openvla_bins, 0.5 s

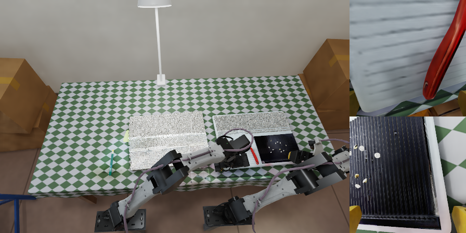R 589 196 998, -34 -3 94, 91 26 33, 90. L 269 230 979, 36 48 80, 93 -25 -27, 94. Camera 981, 0 -53 -85

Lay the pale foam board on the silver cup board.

137 123 123 133 133 124 241 120 126 130 128 122 129 255
